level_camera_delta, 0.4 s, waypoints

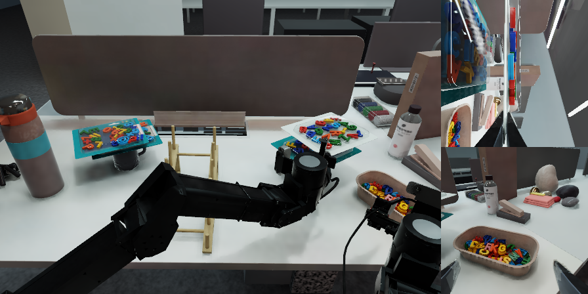R 391 428 417, 61 8 79, 79 1 -61, 88. L 259 419 601, 50 0 87, 1 -100 -1, 2. Camera 581, 0 55 84, 100 0 0

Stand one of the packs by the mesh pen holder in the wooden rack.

R500500500500500500500 L500494499501500499498
